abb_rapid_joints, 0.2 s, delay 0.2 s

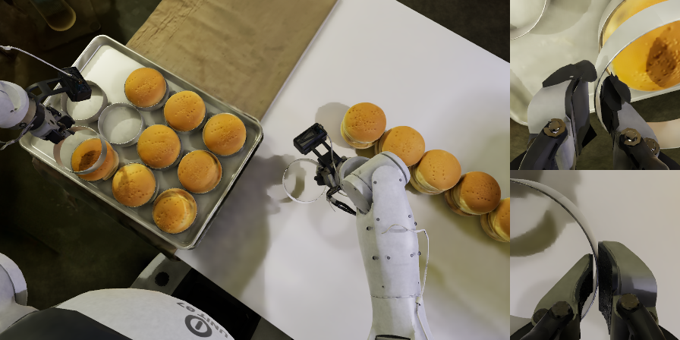R joints -36 -72 35 -70 -46 -31 68, 489 -41 35, 14 37 -92, 94 -34 0, 3. L joints -21 24 31 -118 16 -14 -68, 225 487 131, 10 -3 -99, -34 -94 0, 4. Camera 238 -7 904, 18 11 -98, 54 -84 0
T_ROB_R: MoveAbsJ [-36.5,-71.6,35.4,-70.1,-46.3,-30.7,68.0], vmax, fine, tool0;
T_ROB_R: g_MoveTo 2.6;
T_ROB_L: MoveAbsJ [-21.1,23.9,31.3,-117.9,16.0,-13.6,-68.5], vmax, fine, tool0;
T_ROB_L: g_MoveTo 3.8;

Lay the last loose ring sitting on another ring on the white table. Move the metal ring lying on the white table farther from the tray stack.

T_ROB_R: MoveAbsJ [-41.4,-61.6,37.4,-80.8,-43.8,-30.9,68.6], vmax, fine, tool0;
T_ROB_R: g_MoveTo 0.0;
T_ROB_L: MoveAbsJ [-22.3,16.4,34.1,-122.0,13.7,-2.8,-68.0], vmax, fine, tool0;
T_ROB_L: g_MoveTo 0.0;
